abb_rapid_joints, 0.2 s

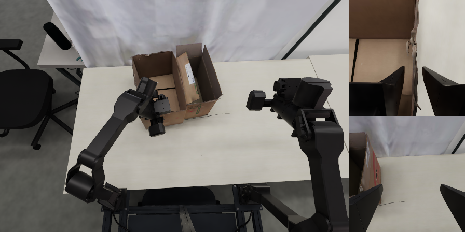R joints -1 72 82 -49 0 1, 354 -302 327, 78 -1 -62, -3 -100 -2, 86. L joints -25 101 89 -60 18 53, 334 82 166, 14 -40 -91, -98 -18 -7, 26. Camera 78 31 848, 35 -1 -94, -2 -100 0
T_ROB_R: MoveAbsJ [-0.9,71.7,82.3,-49.2,-0.2,1.1], vmax, fine, tool0;
T_ROB_R: g_MoveTo 86.0;
T_ROB_L: MoveAbsJ [-25.0,100.5,89.0,-60.0,17.6,52.6], vmax, fine, tool0;
T_ROB_L: g_MoveTo 26.3;

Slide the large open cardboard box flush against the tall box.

T_ROB_L: g_MoveTo 25.8;
